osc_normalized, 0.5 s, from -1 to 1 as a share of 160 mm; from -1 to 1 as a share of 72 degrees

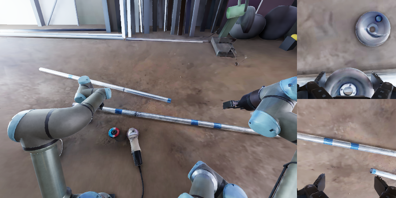R 367 -392 430, 47 -1 -88, 3 100 1, 87. L 679 477 74, 0 0 -100, 29 96 0, 83. Camera -41 66 971, 67 -3 -74, -4 -100 0

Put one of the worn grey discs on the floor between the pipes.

[0.000, 0.000, 0.000, 0.000, 0.000, 0.000, -0.99, 0.548, -0.533, -0.096, 0.000, 0.000, 0.000, 0.03]
